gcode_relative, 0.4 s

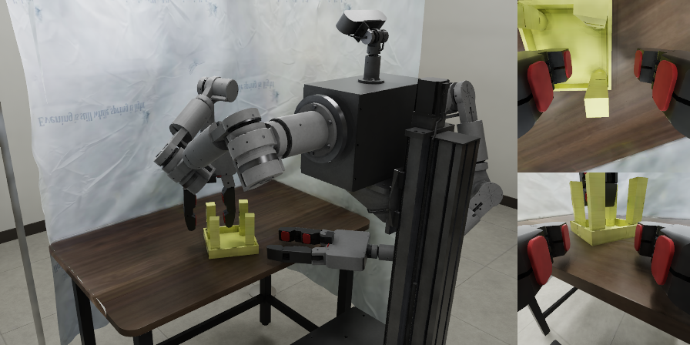R 244 97 39, 85 52 -7, 52 -85 -1, 106. L 427 233 84, 1 0 -100, 52 85 1, 106. Camera -774 1028 784, 72 -60 -34, -64 -77 0

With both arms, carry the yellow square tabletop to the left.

T2 G91 G1 X3.6 Y7.1 Z-45.4 A0.0 B0.0 C0.0 S105.6
